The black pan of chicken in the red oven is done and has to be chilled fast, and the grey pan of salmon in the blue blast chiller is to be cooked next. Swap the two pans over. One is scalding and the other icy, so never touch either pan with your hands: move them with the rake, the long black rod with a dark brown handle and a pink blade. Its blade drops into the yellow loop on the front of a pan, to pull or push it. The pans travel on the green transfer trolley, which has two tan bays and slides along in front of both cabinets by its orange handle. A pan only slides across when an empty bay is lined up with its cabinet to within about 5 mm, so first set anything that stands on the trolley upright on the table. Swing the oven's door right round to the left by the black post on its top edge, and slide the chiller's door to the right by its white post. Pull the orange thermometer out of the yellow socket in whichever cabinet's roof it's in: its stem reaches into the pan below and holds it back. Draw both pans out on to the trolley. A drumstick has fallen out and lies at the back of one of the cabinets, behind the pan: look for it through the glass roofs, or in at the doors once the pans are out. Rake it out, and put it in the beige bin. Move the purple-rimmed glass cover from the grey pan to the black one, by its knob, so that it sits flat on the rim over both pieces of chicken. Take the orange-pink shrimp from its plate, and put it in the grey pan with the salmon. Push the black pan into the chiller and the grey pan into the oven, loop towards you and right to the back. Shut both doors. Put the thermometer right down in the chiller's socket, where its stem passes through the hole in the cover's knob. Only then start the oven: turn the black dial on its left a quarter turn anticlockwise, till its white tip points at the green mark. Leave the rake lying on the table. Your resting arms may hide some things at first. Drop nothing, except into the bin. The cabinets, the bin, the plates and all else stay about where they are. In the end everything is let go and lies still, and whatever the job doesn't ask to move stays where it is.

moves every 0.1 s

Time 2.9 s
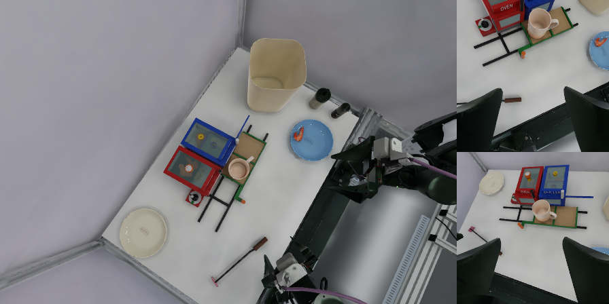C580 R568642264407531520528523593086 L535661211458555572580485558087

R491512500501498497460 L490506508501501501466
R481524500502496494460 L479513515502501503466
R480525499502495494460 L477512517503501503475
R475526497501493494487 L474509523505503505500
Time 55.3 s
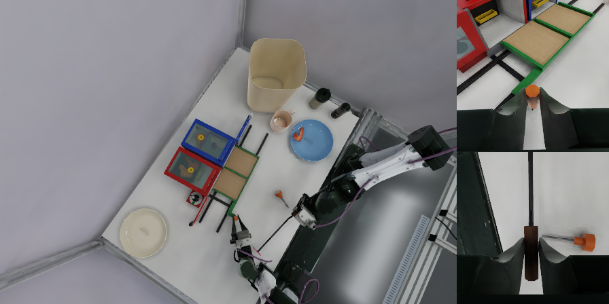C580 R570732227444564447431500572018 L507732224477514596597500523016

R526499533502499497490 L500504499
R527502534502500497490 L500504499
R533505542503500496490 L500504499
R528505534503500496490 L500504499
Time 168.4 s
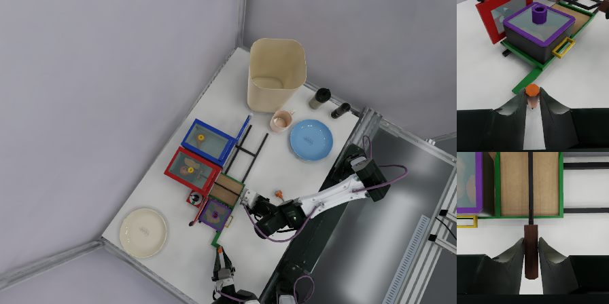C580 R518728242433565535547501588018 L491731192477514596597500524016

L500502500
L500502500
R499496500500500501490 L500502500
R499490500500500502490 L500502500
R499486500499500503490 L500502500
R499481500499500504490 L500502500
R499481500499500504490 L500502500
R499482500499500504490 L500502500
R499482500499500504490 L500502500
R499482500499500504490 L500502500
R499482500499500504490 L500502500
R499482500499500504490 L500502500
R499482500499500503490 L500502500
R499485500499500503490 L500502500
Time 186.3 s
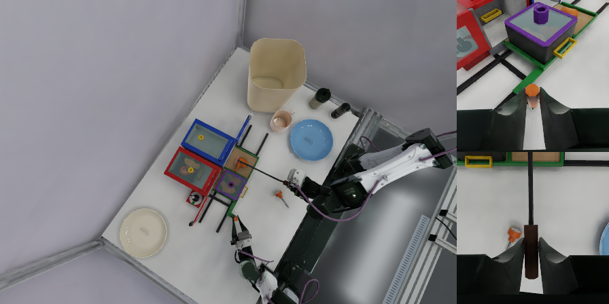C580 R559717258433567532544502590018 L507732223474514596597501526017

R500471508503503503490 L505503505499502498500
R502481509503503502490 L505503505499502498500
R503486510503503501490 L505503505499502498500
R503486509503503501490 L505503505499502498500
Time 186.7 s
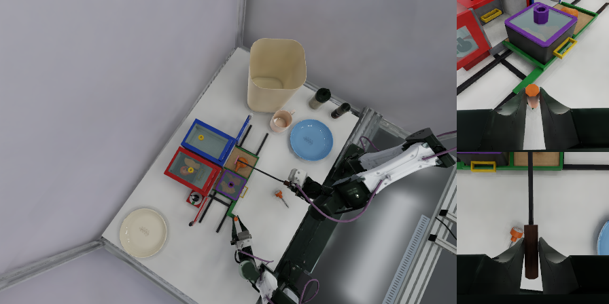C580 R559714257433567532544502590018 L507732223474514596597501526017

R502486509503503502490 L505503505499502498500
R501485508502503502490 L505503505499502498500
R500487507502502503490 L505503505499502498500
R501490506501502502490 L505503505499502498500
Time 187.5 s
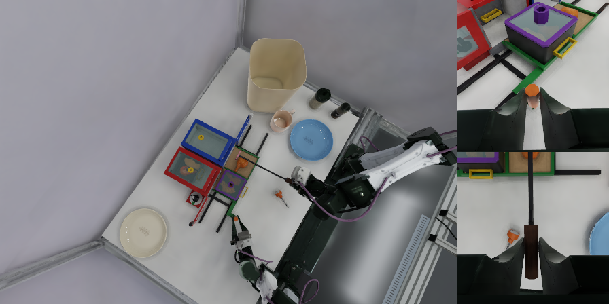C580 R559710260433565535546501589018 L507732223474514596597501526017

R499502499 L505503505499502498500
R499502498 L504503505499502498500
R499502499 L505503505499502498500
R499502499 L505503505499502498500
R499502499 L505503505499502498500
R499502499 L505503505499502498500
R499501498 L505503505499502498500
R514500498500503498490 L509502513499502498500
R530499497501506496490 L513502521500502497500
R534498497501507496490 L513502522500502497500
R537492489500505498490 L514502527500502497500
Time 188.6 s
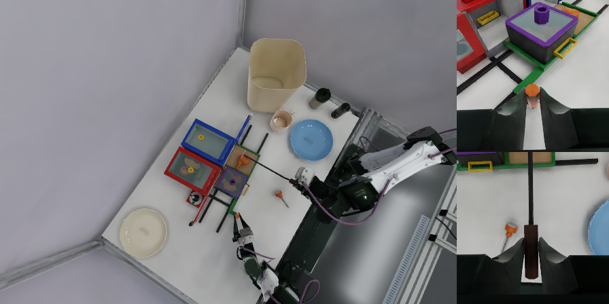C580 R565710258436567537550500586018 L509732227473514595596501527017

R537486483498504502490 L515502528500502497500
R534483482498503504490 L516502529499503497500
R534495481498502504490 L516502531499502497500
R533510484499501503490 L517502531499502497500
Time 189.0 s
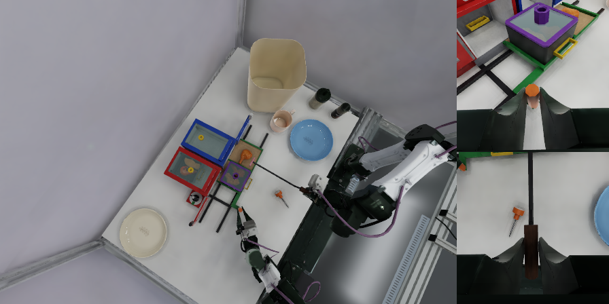C580 R573707250434567534550506586018 L512732233473514595596501527017

R529517489 L517502529499503497500
R525527493502499500490 L516502531499502497500
R519529497504498499490 L516502530499502497500
R514530498505497499490 L517502529499503497500
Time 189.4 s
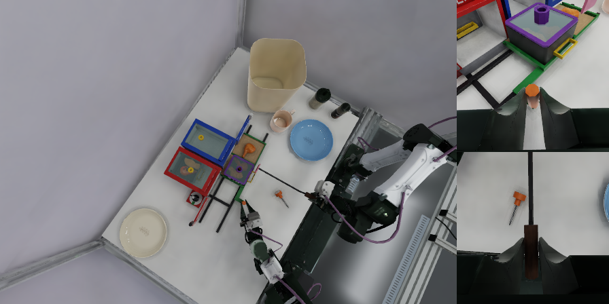C580 R579713246433567532549508587018 L516732240473514595596501527017

R505525500504497500490 L514502527499502497500
R498520503504498500490 L514502524499503497500
R495518507504499500490 L513502522499503497500
R496514508505498499490 L511502518499503497500
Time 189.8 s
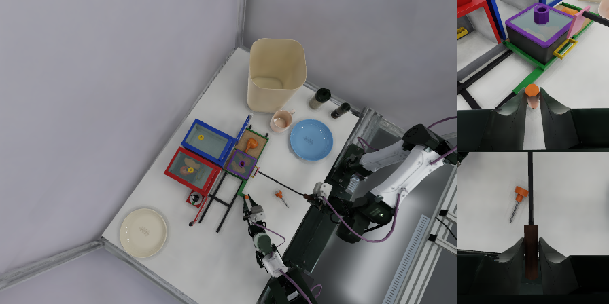C580 R579718244432567530548510587018 L519732246474514595596501527017

R499514510506498498490 L509502514499503497500
R503514511507498497490 L507502511499503497500
R506516512508498496490 L507502509499503497500
R507516513508499496490 L507502509499503497500
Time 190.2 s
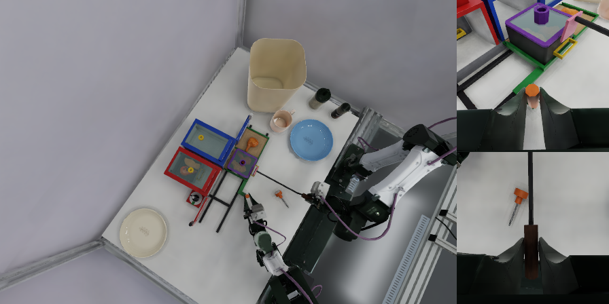C580 R578720245432567530547509588018 L519732247474514595596501526017

R507517514509499496490 L507502509499503497500
R506514512508499496490 L507502509499503497500
R506511511507499496490 L507502509499503497500
R505509510507499497490 L507502509499503497500
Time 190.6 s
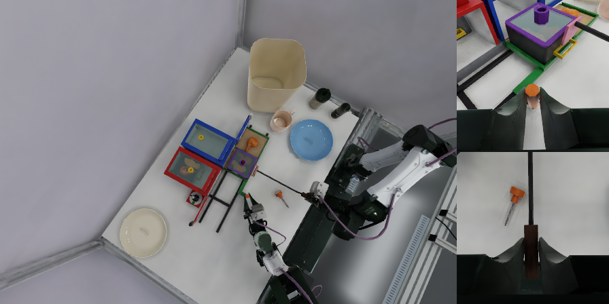C580 R578722245432567531548507588018 L519732247474514595596501527017

R505508510507499497490 L507502509499503497500
R505508510507499497490 L507502509499503497500
R505508510507499497490 L507502509499503497500
R505507509506499497490 L507502509499503497500
R504504508505499498490 L507502509499503497500
R503501505503500499490 L507502509499503497500
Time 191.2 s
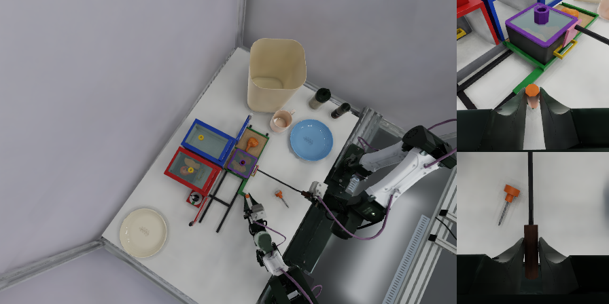C580 R579724247434567533547502588018 L519732247474514595596501527017

R502500504 L507502509499503497500
R501500502 L507502509499503497500
L507502509499503497500
L507502509499503497500
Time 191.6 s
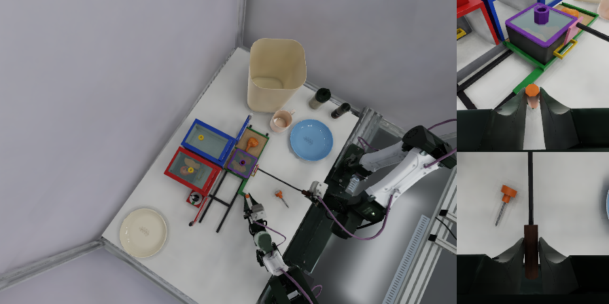C580 R580724248434567535547501588018 L519732247474514595596501527017

L507502509499503497500
L507502509499503497500
L508502512499503497500
L509502515499503497500
L510503517499503497500
L510503516499503497500
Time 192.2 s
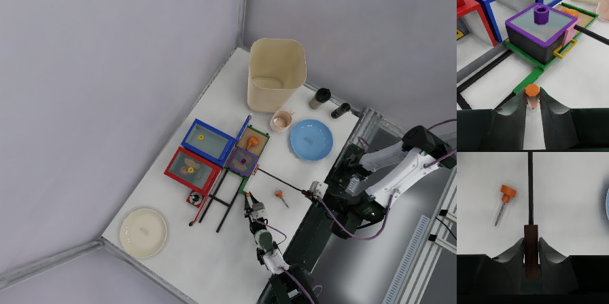C580 R580724248434567535547500588018 L520732248474513596596501526017

L508503512499503497500
L506503509498503498500
L506503508498502498500
L506503508498502498500
L506503508498502498500
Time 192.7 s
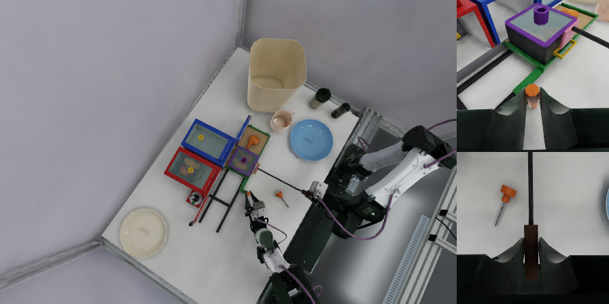C580 R580724248434567535547500588018 L521732249474513596597501526016

L506503508498503498500
L506503508498503498500
L506503508498503498500
L506503508498503498500
L506503508498503498500
L506503508498503498500
L506503508498503498500
L506503508498503498500
R499504499499500501490 L506503508498503498500
R498507499498500501490 L506503508498503498500
R498508498 L506503508498503498500
R499509499 L506503508498503498500
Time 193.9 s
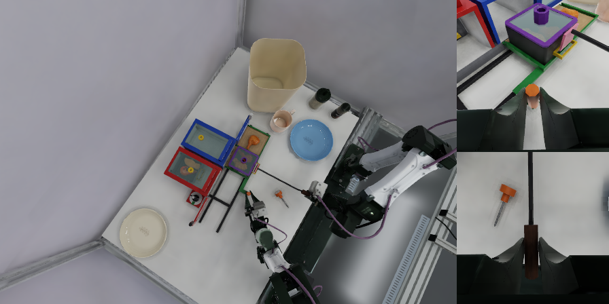C580 R580725248434567535547501588018 L521732249474513596596501526016

R499508500 L506503508498503498500
R500510501500500500490 L506503508498503498500
R501510502 L506503508498503498500
R500508501 L506503508498503498500
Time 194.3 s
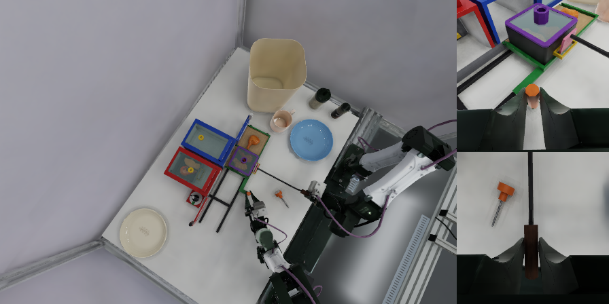C580 R580728249434567535547501588018 L521732249474513596596501526016

R500505501 L506503508498503498500
R499502500 L506503508498503498500
L506503508498503498500
L506503508498503498500
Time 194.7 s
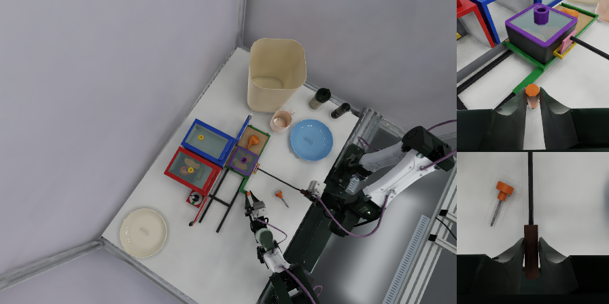C580 R580729249434567535547501588018 L521732249474513596596501526016

L506503508498503498500
L506503508498503498500
L506503508498503498500
L506503508498503498500
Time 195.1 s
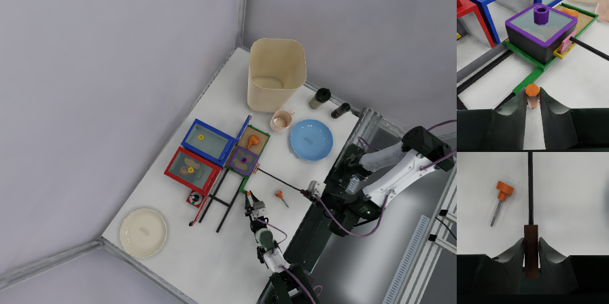C580 R580729249434566534547501588018 L521732249474513596596501526016

L506503508498503498500
L505503508498503498500
L506503508498503498500
L506503508498503498500
L506503508498503498500
R492499500500497499490 L506503508498503498500
R484498501500495499490 L506503508498503498500
R477498504500495499490 L506503508498503498500
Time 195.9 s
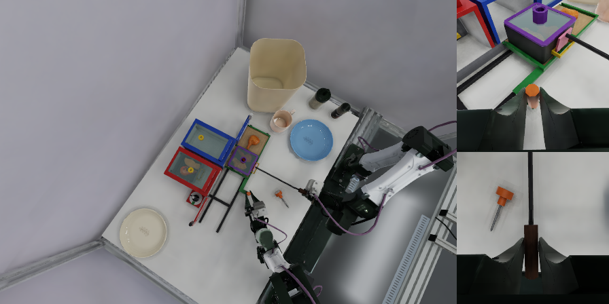C580 R577729250434566535547501588018 L521732249474513596596501526016

R473498504499495500490 L506503508498503498500
R471500504498495500490 L506503508498503498500
R470501504498495500490 L506503508498503498500
R468502504498495500490 L506503508498503498500
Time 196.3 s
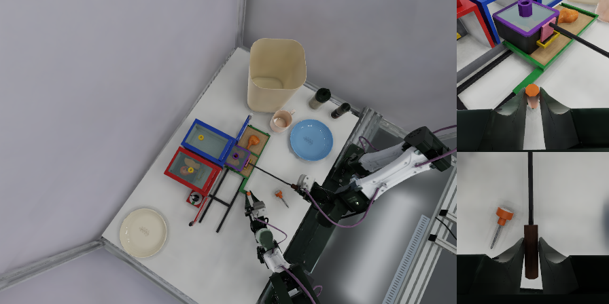C580 R569728255433565536547500588018 L521732249474513596596501526016

R467503505498495499490 L506503508498503498500
R465503505498495499490 L506503508498503498500
R463501506497495499490 L505503508498503498500
R461497505497495501490 L506503508498503498500
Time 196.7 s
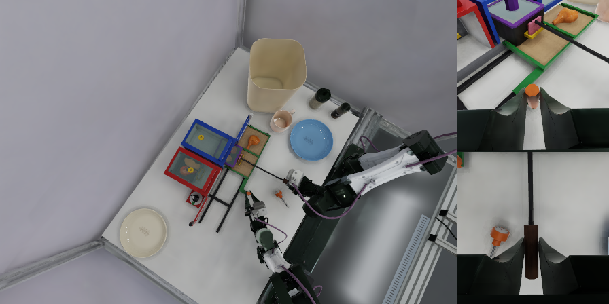C580 R561731261435567536547497588018 L521732249474513596596501526016

R458493505496496502490 L506503508498503498500
R456491506496496503490 L506503507498503498500
R455491506496496503490 L505503507498503498500
R455491508497497504490 L505503508498503498500
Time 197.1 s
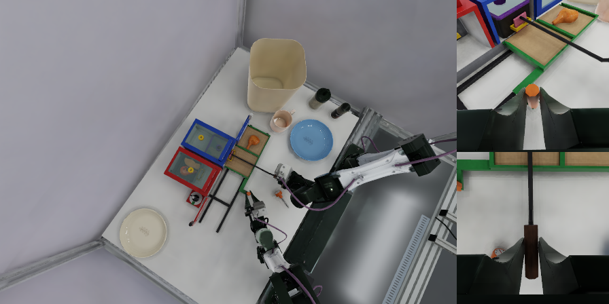C580 R551731266436568536546497589018 L521732249474513596596501526016

R456491508497497504490 L506503508498503498500
R466492503497497504490 L506503508498503498500
R468491503497498504490 L506503508498503498500
R471491503497498504490 L506503507498503498500
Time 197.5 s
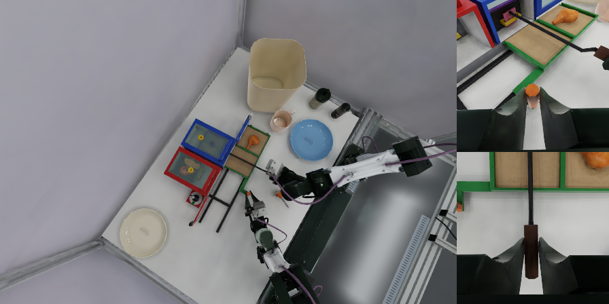C580 R544731269436568536546497589018 L521732249474513596596501526016

R471490502497499504490 L506503508498503498500
R472490502497499504490 L506503508498503498500
R475490501497499504490 L506503508498503498500
R477490501497499504490 L506503508498503498500
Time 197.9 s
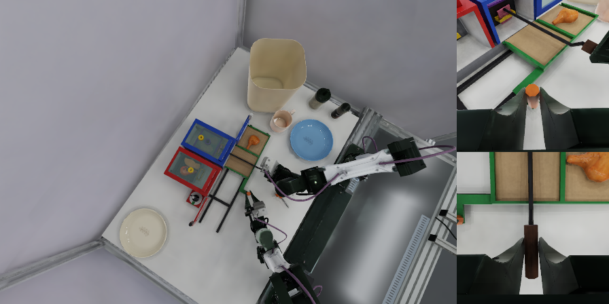C580 R540731271437569536546496589018 L521732249474513596596501526016

R480490499497499504490 L506503508498503498500
R481490499497500505490 L506503507498503498500
R480490499497500505490 L506503508498503498500
R479490501496500505490 L506503508498503498500
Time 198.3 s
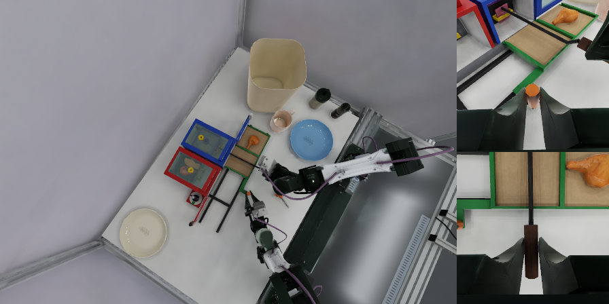C580 R538731273437569536546496589018 L521732249474513596596501526016

R478489502496501505490 L506503508498503498500
R480489501497500505490 L506503507498503498500
R483490499497500505490 L506503508498503498500
R485490498498500505490 L506503508498503498500
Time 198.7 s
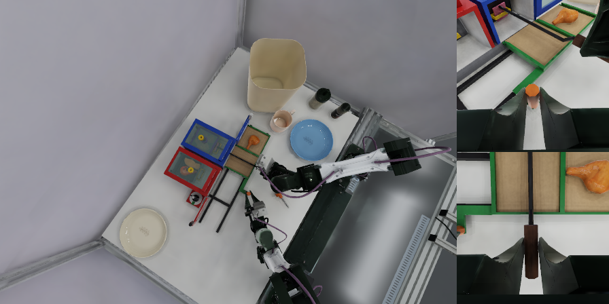C580 R536731274437569535546497589018 L521732249474513596596501526016

R486490498497500505490 L506503507498503498500
R486490498497500505490 L506503507498503498500
R486490498497500505490 L505503508498503498500
R487491497498500505490 L506503508498503498500
R489492497498500504490 L505503507498503498500
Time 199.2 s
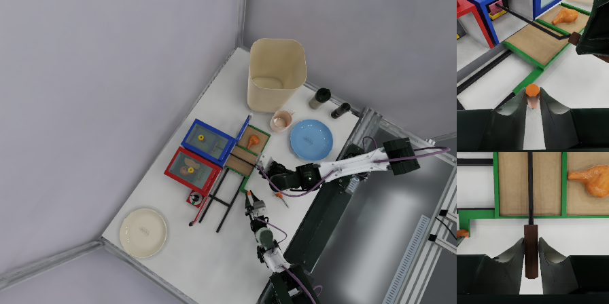C580 R534730274436569535547498588018 L521732250474514596597501526016

R492494496499500504490 L505503505499502498500
R495496496 L504503505499502498500
R495496496 L504503505499502498500
R496496497 L504503505499502498500
R496496497 L504503505499502498500
R496497497 L504503505499502498500
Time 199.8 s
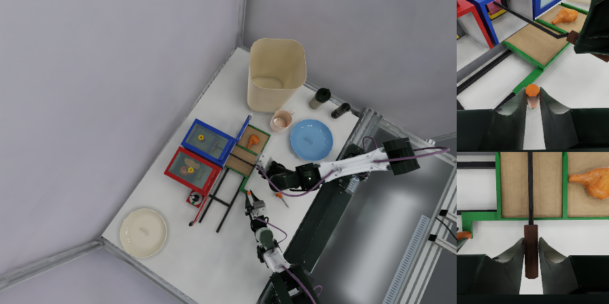C580 R534730274436568535547499588018 L521732250474514596597501526016

R496497497 L504503505499502498500
R496497498 L504503505499502498500
R496497499 L504503505499502498500
R496497499 L504503505499502498500
R496497499 L504503505499502498500
R496497500 L504503505499502498500
R496497500 L504503505499502498500
R497497500 L504503505499502498500
R497497500 L504503505499502498500
R497497500 L504503505499502498500
R497497500 L504503505499502498500
R497497500 L504503505499502498500
R497497500 L504503505499502498500
R497498500 L504503505499502498500
R497498500 L504503505499502498500
R497498500 L504503505499502498500
R500498499 L504503505499502498500
R502498497 L504503505499502498500
R505498496 L504503505499502498500
R505498497 L504503505499502498500
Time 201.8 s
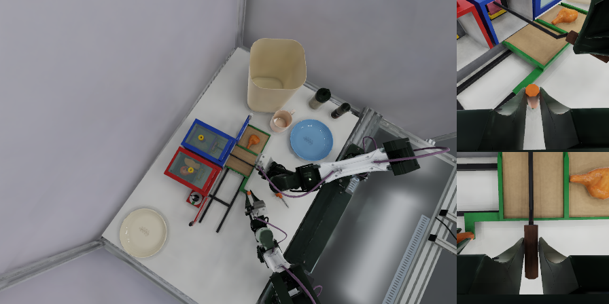C580 R533729273435567535548500588018 L521732250474514596597501526016

R506499498 L504503505499502498500
R506500499 L504503505499502498500
R506500499 L504503505499502498500
R506500499 L504503505499502498500
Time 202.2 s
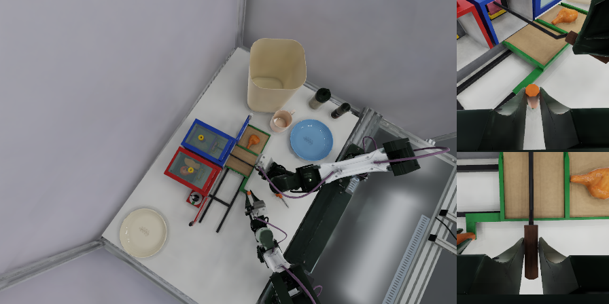C580 R533729273435567536548500588018 L521732250474514596597501526016

R506499499 L504503505499502498500
R506499500 L504503505499502498500
R506499500 L504503505499502498500
R506499500 L504503505499502498500
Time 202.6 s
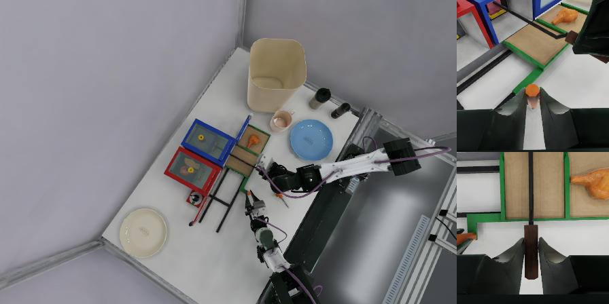C580 R533729273433566535548501588018 L521732250474514596597501526016

R506500500 L504503505499502498500
R506503500500499497490 L504503505499502498500
R507505500500499496490 L504503505499502498500
R507506500500499496490 L504503505499502498500
R506506500500499496490 L504503505499502498500
R506500500500499498490 L504503505499502498500
R505494500499500499490 L504503505499502498500
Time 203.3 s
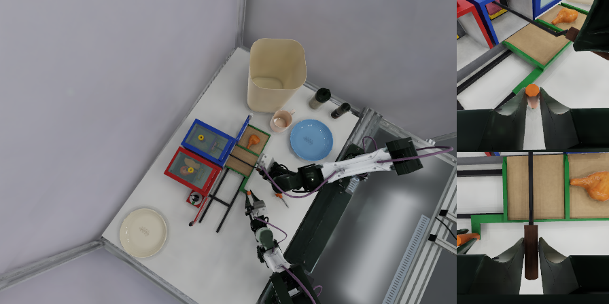C580 R533727273432565535548503588018 L521732250474514596597501526016

R505488500499500501490 L504503505499502498500
R504485500499500502490 L504503505499502498500
R505491500 L504503505499502498500
R505499500 L504503505499502498500
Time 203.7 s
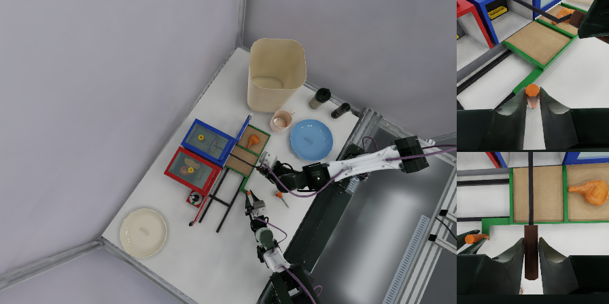C580 R533721273429561534547507588018 L521732250474514596597501526016

R505506500500499496490 L504503505499502498500
R505507500500500496490 L504503505499502498500
R505507500500500496490 L504503505499502498500
R505507500500500496490 L504503505499502498500
R505507500500499496490 L504503505499502498500
R505506500500500496490 L504503505499502498500
R505506500500500497490 L504503505499502498500
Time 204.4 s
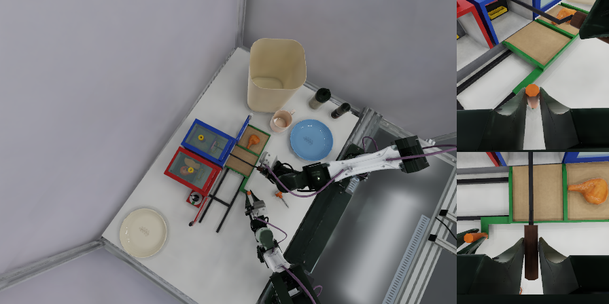C580 R533721273429562534547506588018 L521732250474514596597501526016

R503505500 L504503505499502498500
R501503500 L504503505499502498500
R500502500 L504503505499502498500
L504503505499502498500
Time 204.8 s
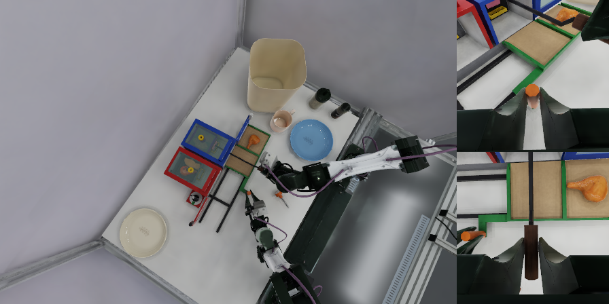C580 R534722273430563534547506588018 L521732250474514596597501526016

L504503505499502498500
L504503505499502498500
R506501498 L499503495499502498500
R512501496501502500490 L494504486499502498500
R518504493502502500490 L489504475498502498500
R524506491504503501490 L484504465
R529506491505504501490 L480504458
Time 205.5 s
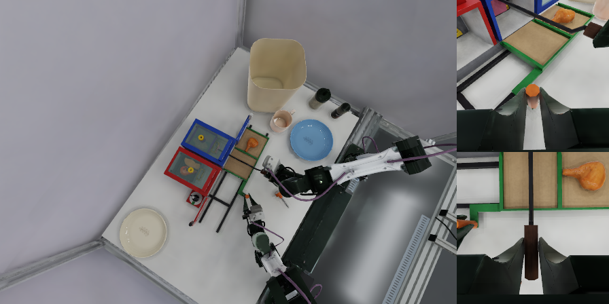C580 R539725269431565533547505588018 L518732245477514596597499523016

R531507493506505501490 L479504457
R536505493506505501490 L480504459
R541503493505506500490 L481504461498499500500
R536500497504506500490 L486504469
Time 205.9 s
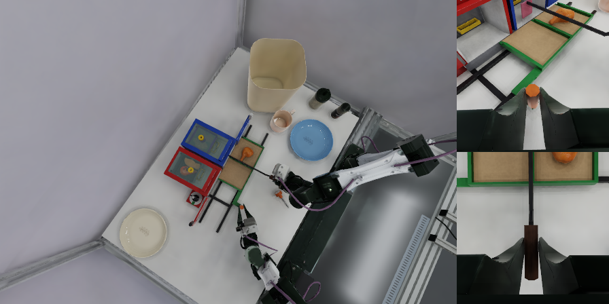C580 R549728263432565535547502588018 L513732234478514597597499523016

R533492493503503501490 L486504470
R533487490503499502490 L485504468
R529488491504498502490 L487504471
R531482501504491502490 L487504471
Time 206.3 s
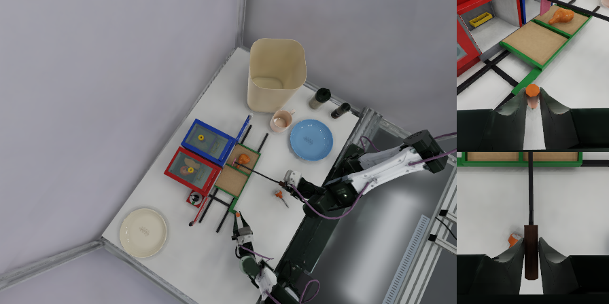C580 R557724257429564530543505590018 L509732227478514597598499522016

R532478513505486501490 L487504473
R534476522506480501490 L490504479
R532473520505474500490 L494504485498498500500
R526478520505472500490 L497503492498498500500
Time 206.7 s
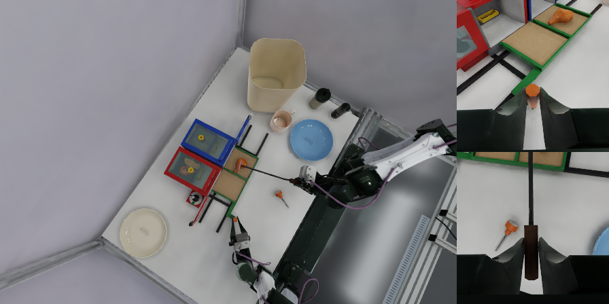C580 R566714261421559517527508596018 L507732222479513597598499522016

R523485520506471498490 L498504493498498500500
R520493517506469498490 L498503493498498500500
R517497514506467498490 L498503494498498500500
R512503512506466498490 L498503494498498500500
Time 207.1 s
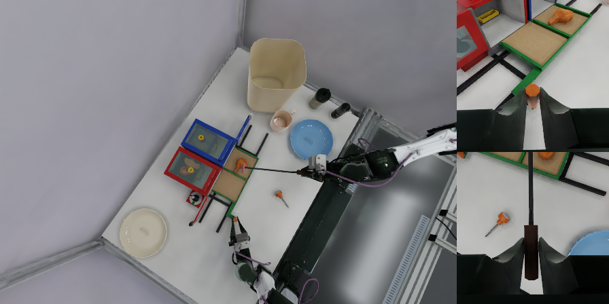C580 R571708269418557501506506600018 L507732222479513597598499522016

R509507508505464499490 L498503494498498500500
R505510505504462500490 L498503494498498499500
R502510502503461501490 L498503494498498499500
R498508500502460502490 L498504494498498499500
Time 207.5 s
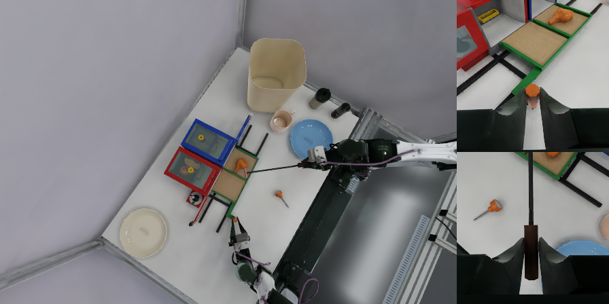C580 R572709275420558486486504599018 L506732222479513597598499522016

R494508497501460503490 L498503495498498499500
R489511496501460505490 L499503496
R485509496500461507490 L500503497
R480510496499461510490 L500503497
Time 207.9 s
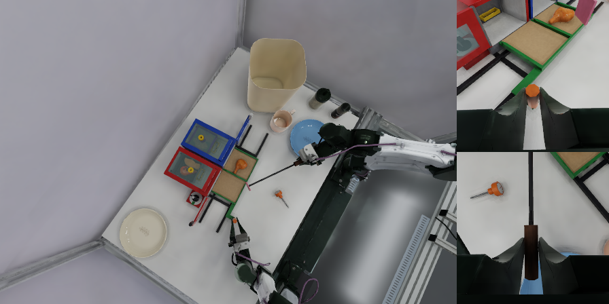C580 R570717278432562461455506589018 L506732221478514597598499522016

R477511497499462511490 L500503497
R473516495499463512490 L500503498
R472519494499463512490 L501503498
R472522494498467513490 L501503499
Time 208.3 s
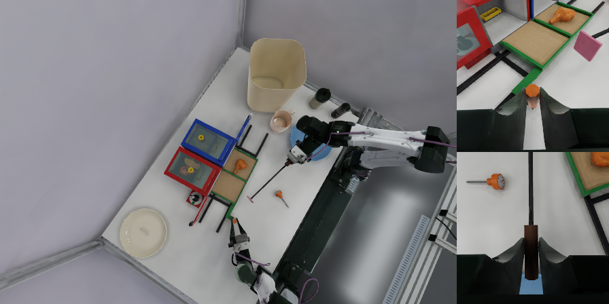C580 R562726279445560442429504571018 L506732221477514596597500523016

R473523495498472512490 L501503499
R482516495497480511490 L501503499
R488515495497487510490 L501503500
R490512495496492510490 L501503500
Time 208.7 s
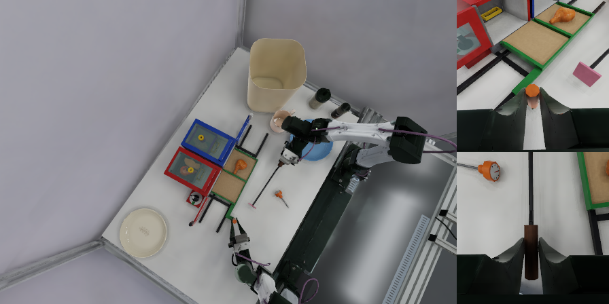C580 R557734279454560434419501558018 L506732221477514596597500523016

R491511495496495509490 L501503500
R497515494495496506490 L501503499
R502515492494496503490 L501503500
R503513492494496502490 L501503500
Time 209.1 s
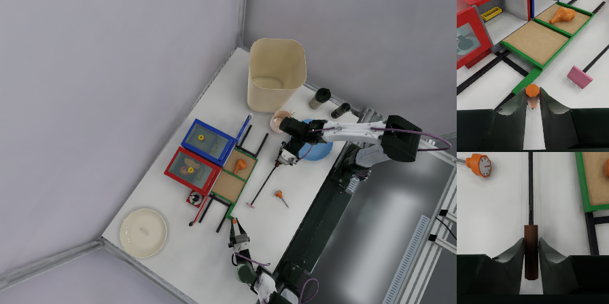C580 R555739280452558434418496556018 L506732221477514596597500523016

R503509492493497502490 L501503500
R505508491493497501490 L501503500
R507508491493497500490 L501503500
R508510491493498499490 L501503500
